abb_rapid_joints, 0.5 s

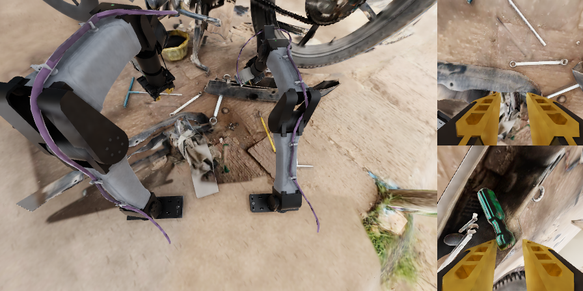R joints 4 152 150 -59 -4 -117, 615 -189 99, 48 10 -87, 73 50 46, 33. L joints -9 118 114 -78 -11 -51, 422 202 193, 15 17 -97, 67 -74 -2, 35. Camera 60 3 589, 33 -3 -94, -4 -100 2
T_ROB_R: MoveAbsJ [3.7,152.3,150.0,-58.9,-3.8,-116.9], vmax, fine, tool0;
T_ROB_R: g_MoveTo 33.4;
T_ROB_L: MoveAbsJ [-9.1,117.9,113.8,-78.5,-10.7,-50.9], vmax, fine, tool0;
T_ROB_L: g_MoveTo 35.0;

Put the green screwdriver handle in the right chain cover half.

T_ROB_R: MoveAbsJ [4.0,151.7,148.5,-59.1,-4.3,-116.7], vmax, fine, tool0;
T_ROB_R: g_MoveTo 32.3;
T_ROB_L: g_MoveTo 35.8;
